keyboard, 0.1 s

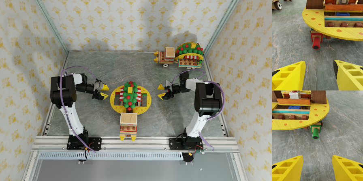R 163 875 484, -90 43 6, 5 -4 100, 47. L -192 891 488, 92 39 0, 2 -4 -100, 46. Camera 954, 1 87 49, 100 -1 0

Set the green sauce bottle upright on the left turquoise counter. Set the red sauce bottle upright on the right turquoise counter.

R> a5 f1 x1 L> d5 e1 x1
